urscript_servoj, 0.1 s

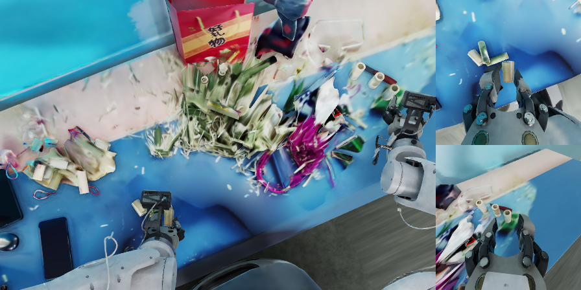R joints -99 3 51 -105 37 30 -52, 367 -602 124, 76 -55 -34, -59 -81 0, 44. L joints -6 -57 40 -121 -30 51 4, 333 78 71, 44 -23 -87, -45 -89 1, 24. Camera 226 -12 1148, 22 -10 -97, -40 -91 0
servoj([-1.7218, 0.0526, 0.8969, -1.8343, 0.6538, 0.5234, -0.8992]) # right
rq_move(161) # right
servoj([-0.1012, -0.9937, 0.7010, -2.1177, -0.5211, 0.8842, 0.0685]) # left
rq_move(205) # left

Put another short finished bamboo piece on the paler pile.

rq_move(160) # right
servoj([-0.1327, -0.9626, 0.6907, -2.0796, -0.5450, 0.8562, 0.0367]) # left
rq_move(255) # left
